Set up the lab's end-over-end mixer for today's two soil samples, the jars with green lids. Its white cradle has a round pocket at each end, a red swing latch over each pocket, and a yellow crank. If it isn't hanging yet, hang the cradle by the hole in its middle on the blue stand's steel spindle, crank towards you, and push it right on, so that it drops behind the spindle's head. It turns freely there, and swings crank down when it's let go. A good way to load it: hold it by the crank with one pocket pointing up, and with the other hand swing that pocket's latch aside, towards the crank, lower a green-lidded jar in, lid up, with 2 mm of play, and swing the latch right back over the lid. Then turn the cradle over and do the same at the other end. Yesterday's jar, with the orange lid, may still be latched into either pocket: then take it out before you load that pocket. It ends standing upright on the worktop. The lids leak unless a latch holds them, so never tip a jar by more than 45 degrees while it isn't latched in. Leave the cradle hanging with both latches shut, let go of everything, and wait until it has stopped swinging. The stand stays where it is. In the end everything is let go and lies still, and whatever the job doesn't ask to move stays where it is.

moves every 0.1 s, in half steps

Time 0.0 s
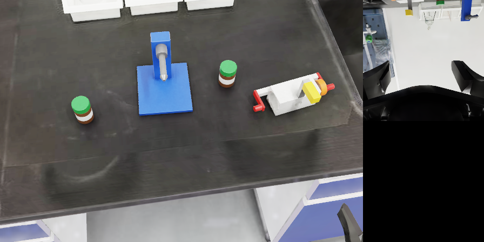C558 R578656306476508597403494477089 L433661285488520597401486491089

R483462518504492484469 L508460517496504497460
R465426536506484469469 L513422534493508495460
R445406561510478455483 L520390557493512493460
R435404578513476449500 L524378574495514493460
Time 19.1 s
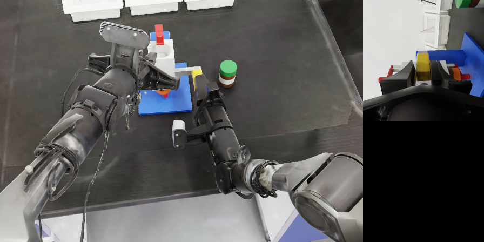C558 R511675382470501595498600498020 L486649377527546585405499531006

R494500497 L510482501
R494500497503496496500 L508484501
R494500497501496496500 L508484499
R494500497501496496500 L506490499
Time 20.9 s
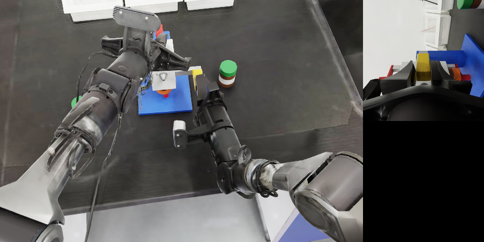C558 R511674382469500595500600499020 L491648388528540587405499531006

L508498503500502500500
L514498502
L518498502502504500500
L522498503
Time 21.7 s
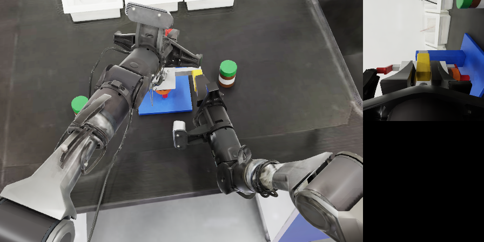C558 R511675382469501595500600499019 L497647391532538587406499534006

L516498530504502499500
L510498532
L504498531500498500500
L496498530
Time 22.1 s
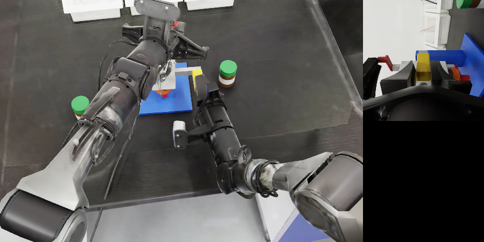C558 R511675382469501595500600499019 L500647397533536587406499535006

L491496525
L487496522
L488494513
L489494507
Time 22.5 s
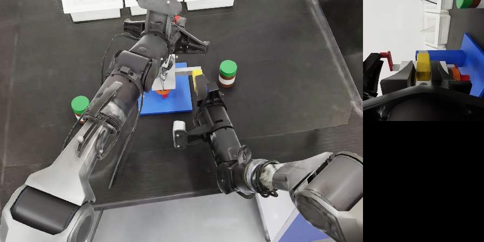C558 R511675382469501595500600499019 L501648399532537587406499535006

L490494503
L490494503
L482492487
L476488472500496500500
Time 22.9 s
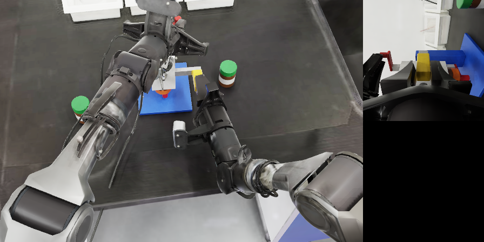C558 R511675382469501595500600499019 L500649398532538587406500535006

L468484457
L468474455
L470472457506498499500
L477472475506498497500
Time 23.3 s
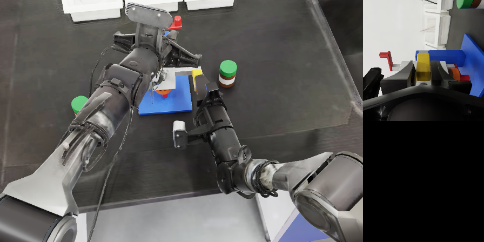C558 R511675382469501595500600499019 L496649391531539587406499534006

L481480479502498498500
L483486479
L481490479500498500500
L482490481
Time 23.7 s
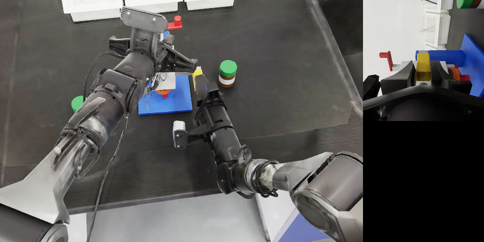C558 R511675382469501595500600499019 L494648388531540586406500534006

L484488484500498500500
L484490486
L484490484498498500500
L486494486
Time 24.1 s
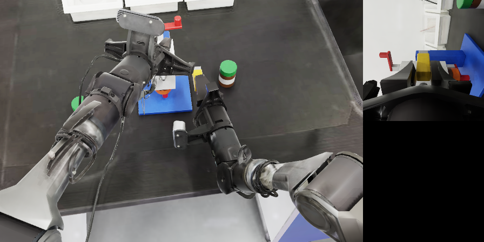C558 R511675382469501595500600499019 L493648385530541586406500533006

L487494492
L490498497
L490498497
L492500497
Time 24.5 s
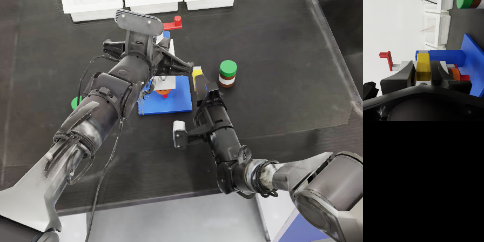C558 R511675382469501595500600499019 L492647385530541586406500533006

L492500497
L492498499
L494498499
hold
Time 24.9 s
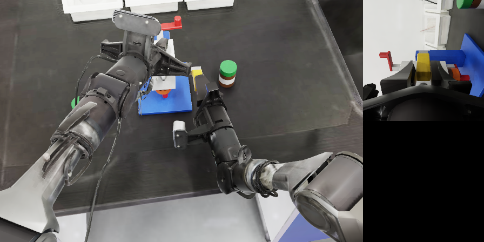C558 R511675382469501595500600499019 L491647384530541586405500533006

hold
hold
hold
L460502497498494502540
L418504491496486501540
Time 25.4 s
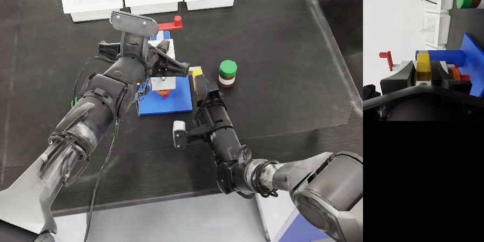C558 R511675382469501595500600499019 L488647384528542586405499531031

L387504488496482501540
L376502489498480500524
L383516488498480500511
L389528485498480500500
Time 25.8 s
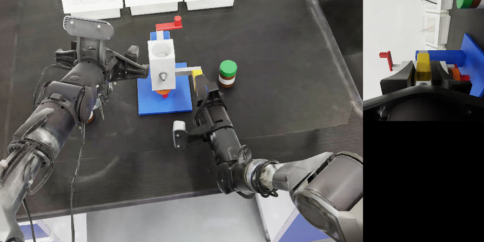C558 R511675382469501595500600499019 L467648381517545588402499520065

L404556481498482500500
L416576478500484500500
L437596477500488498500
L448606479502490498500
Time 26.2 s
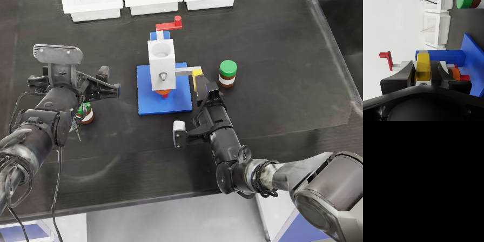C558 R511675382469501595500600499019 L453660376509545589401500510065

L457610478502490500500
L459618478500490500500
L459626478500490502500
L457628476500490502500
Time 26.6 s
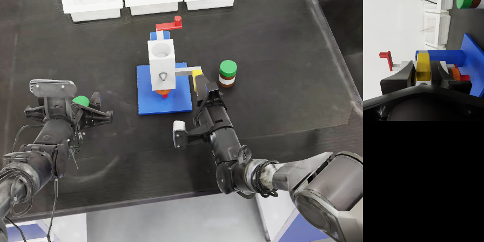C558 R511675382469501595500600499019 L448674372506544590400500506065

L470590486500494502500
L485552494
L496524501
L500518502
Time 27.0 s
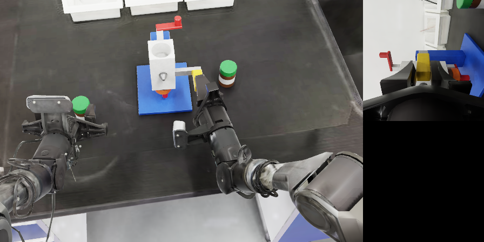C558 R511675382469501595500600499019 L443683370502543590400500503065

L500520500
L502518500
L502512500
L500506500
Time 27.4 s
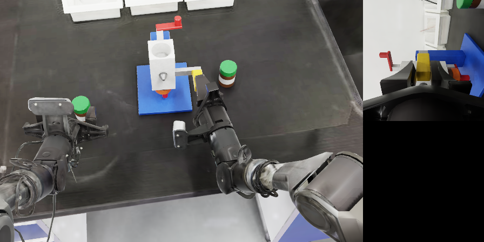C558 R511675382469501595500600499019 L443685370502544590400499503065

hold
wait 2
L500512512
L501522522
L501518520
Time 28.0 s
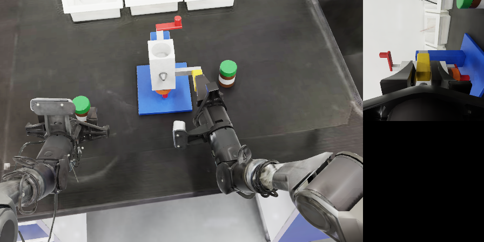C558 R511675382469501595500600499019 L443688371502545589400499503065

L501514522
L501510522
L501508520
L502504518
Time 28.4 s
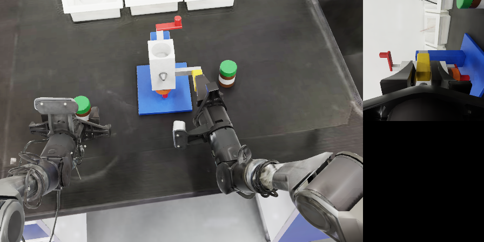C558 R511675382469501595500600499019 L443692374502545589400499503065

L502500518
L502498518
L502498518
L502498518
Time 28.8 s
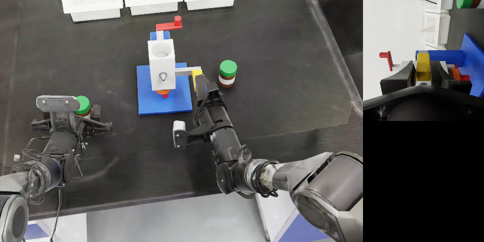C558 R511675382469501595500600499019 L444693376502545589400499503065

L502498518
L500496512
L501494506
L500494502
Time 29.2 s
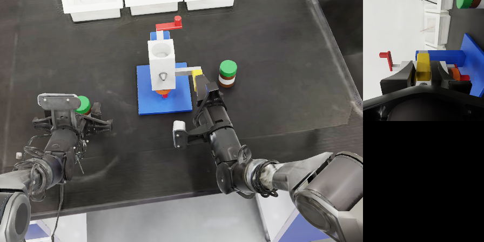C558 R511675382469501595500600499019 L444694378502544590400499503065

L500492502
L502492502500500500460
L502492502500500500460
L500492502500500500460
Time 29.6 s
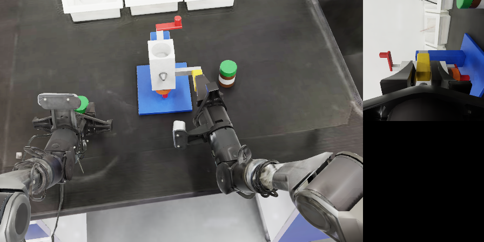C558 R511675382469501595500600499019 L444694378502545589400499503040

L500494502500500500461
L500494502500500500461
L500494500500500498461
L500494500
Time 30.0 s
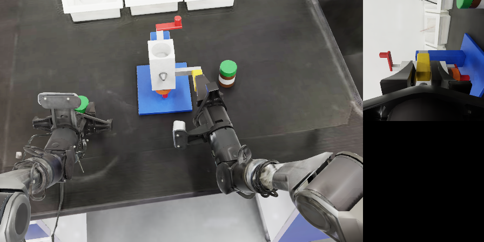C558 R511675382469501595500600499019 L444694379502545589400499503040

L500494500
L500494500
L500496500
L500496502
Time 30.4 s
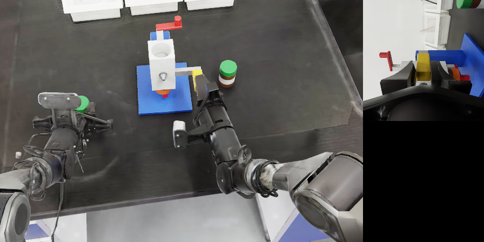C558 R511675382469501595500600499019 L444694378503546589400500503040

L500496502
L500496500
hold
hold
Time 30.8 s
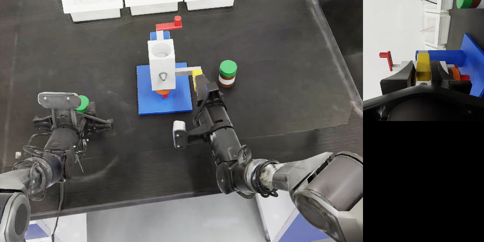C558 R511675382469501595500600499019 L444693378503545589400500503040

hold
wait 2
L502454500
L502408498
L514378498500502500490
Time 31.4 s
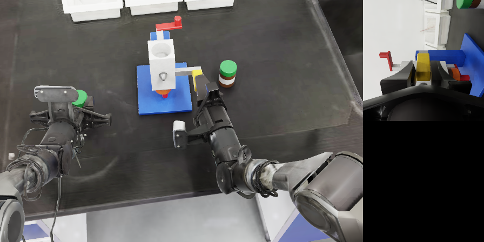C558 R511675382469501595500600499019 L444685378503545589400500503040

L528370500500506500490
L550380501498510500490
L573392500496516499490
L587400500496518501490
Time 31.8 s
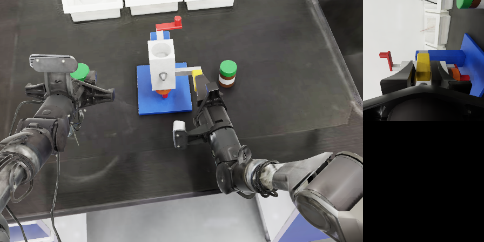C558 R511675382469501595500600499019 L450666379507544590400501507040

L591402498496518501490
L599408501498518502490
L604412506498518502490
L613436516498520502490
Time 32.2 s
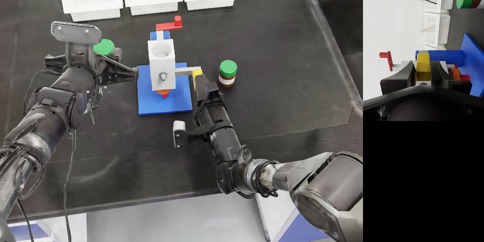C558 R511675382469501595500600499019 L467647380517544588402500519040

L620458525497522504490
L611488531495522503490
L601510532494520503490
L579520531494516501490
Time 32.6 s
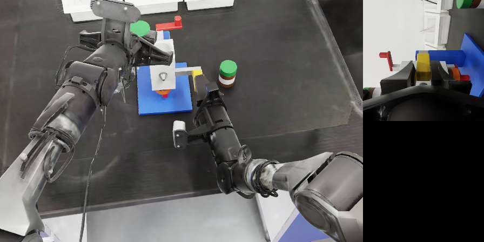C558 R511675382469501595500600499019 L484642386526544586404499529040

L560520532496512499490
L541520536498508500490
L533520539
L523514525
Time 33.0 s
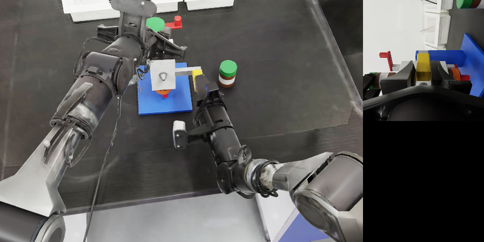C558 R511675382469501595500600499019 L489646392529545585405499533039

L517506510
L512498502
L512492500
L512490498
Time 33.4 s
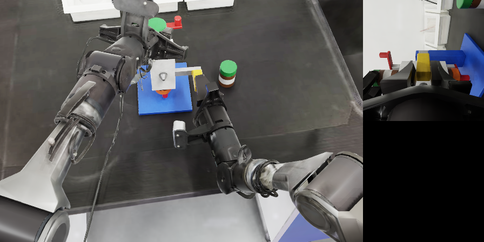C558 R511675382469501595500600499019 L490647393529545584405499533039

L512492498
L510496497
L506498499
hold
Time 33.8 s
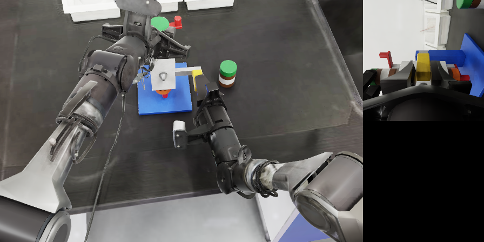C558 R511675382469501595500600499019 L491646393530545584406500534039

hold
hold
L500506500500500500509
L502512498
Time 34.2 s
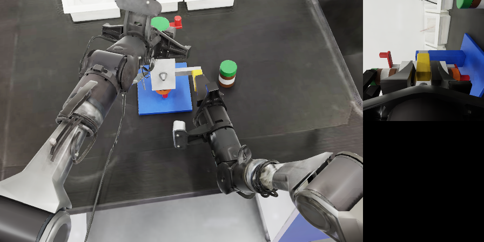C558 R511675382469501595500600499019 L491646393530545584406500534040

L502520500
L502528500
L500530502
L500532502
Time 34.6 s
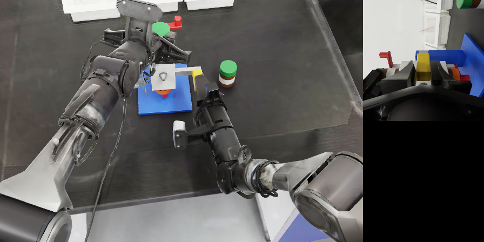C558 R511675382469501595500600499019 L492650392530546584406500534040

L500532502
L500528502
L500524502
L500520502
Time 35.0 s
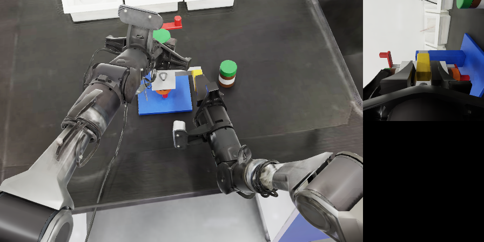C558 R511675382469501595500600499019 L492655393530546584406500534040

L500518500
L500520500
L500516500
L500512500
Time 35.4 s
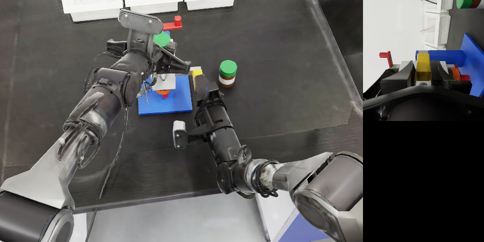C558 R511675382469501595500600499019 L492657393530546584406500534040

L500506500
hold
hold
hold
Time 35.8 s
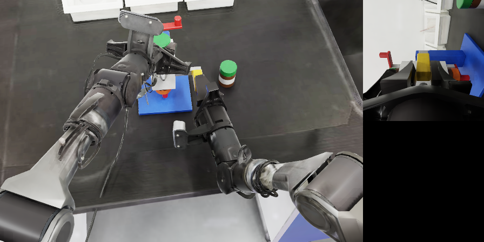C558 R511675382469501595500600499019 L492657393530546584406500534040

hold
hold
hold
hold
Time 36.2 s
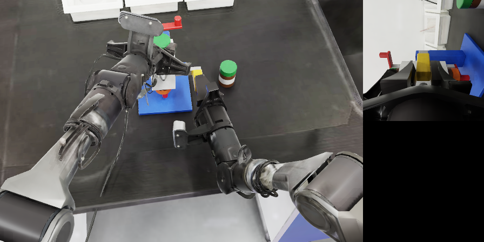C558 R511675382469501595500600499019 L492658393530545584406500534040

L498500500500500500514
L498500500500500500514
L498502500498500500507
hold
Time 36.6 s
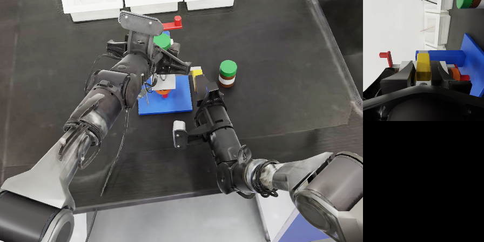C558 R511675382469501595500600499019 L492657393530544584406500534053

hold
hold
L497476495
L495450491
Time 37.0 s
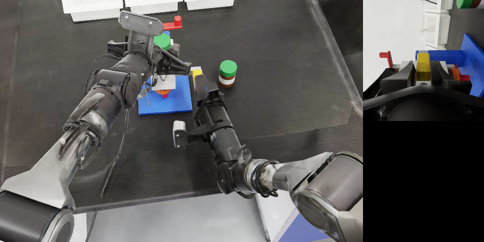C558 R511675382469501595500600499019 L492657392530546583406500534053

L497428492
L497414494504498501500
L512436514510498497500
L528464532515498496500
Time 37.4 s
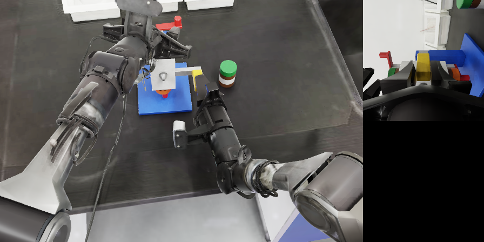C558 R511675382469501595500600499019 L492646393530544585406500534053

L540488544517500494500
L542508546515500496500
L530508534510500497500
L522502529510500497500
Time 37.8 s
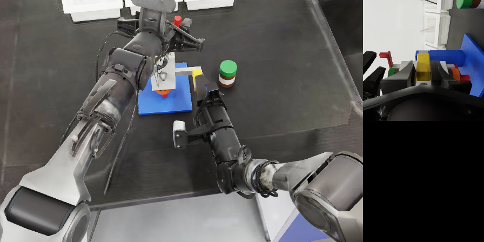C558 R511675382469501595500600499019 L498647400531537588406500533053

L517494527508500497500
L515492524508500497500
L510494516506500499500
L509498511504500499495
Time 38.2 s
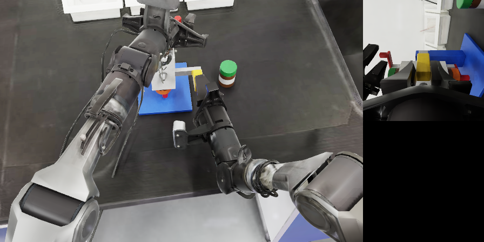C558 R511675382469501595500600499019 L500647404531534589406500533052

L509498511502500500495
L508498513502500500495
L508500513502500500495
L509500511502500500495
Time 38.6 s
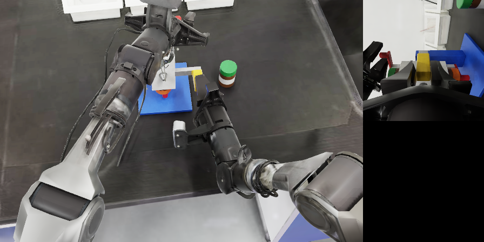C558 R511675382469501595500600499019 L501649406531534589406500533044

L507498507504500501495
L504492503504500501495
L504488501504500501495
L504484499
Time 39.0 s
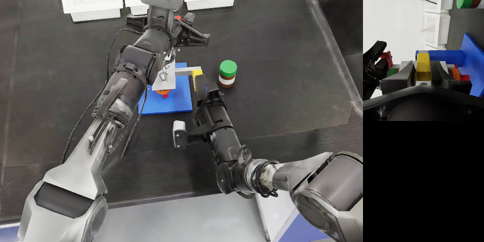C558 R511675382469501595500600499019 L501650407531534589406500533038

L502484498
L502484498
L502486500
L502486500
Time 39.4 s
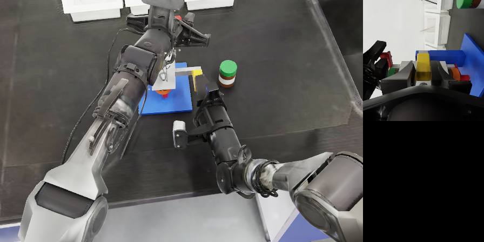C558 R511675382469501595500600499019 L501650407531534589406499533037

L502486500
L500492500
hold
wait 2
L500498500500500500495
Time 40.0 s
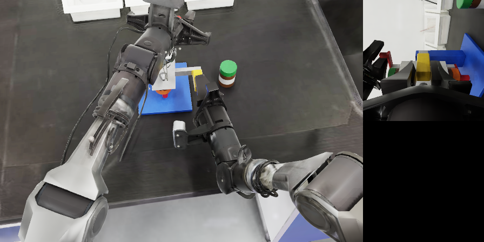C558 R511675382469501595500600499019 L501649407531533589406499533036

L500498500500500500495
L500498500500500500495
L500500500500500500495
L500502500500500500495
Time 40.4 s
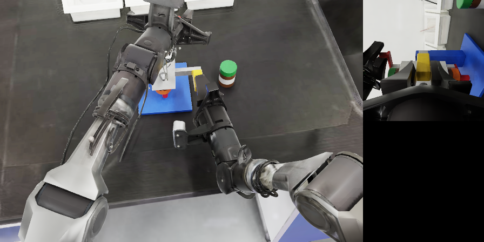C558 R511675382469501595500600499019 L501648407531533589406499533028

L500502500500500500495
L500502500498500500495
L498502500498500500495
L500502500500500500495
